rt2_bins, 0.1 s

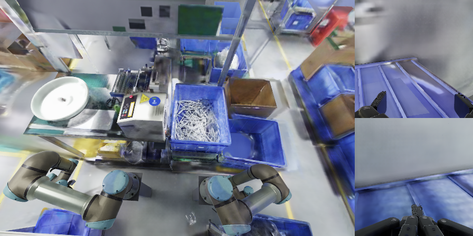R -106 -698 140, -48 -23 -85, -10 -94 31, 0. L -96 771 310, -43 -40 -81, -2 -89 45, 88. Camera -82 -46 1798, 48 2 -88, 5 -100 1

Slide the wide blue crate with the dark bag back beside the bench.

0 126 128 127 129 128 129 255 128 128 128 128 128 128 1
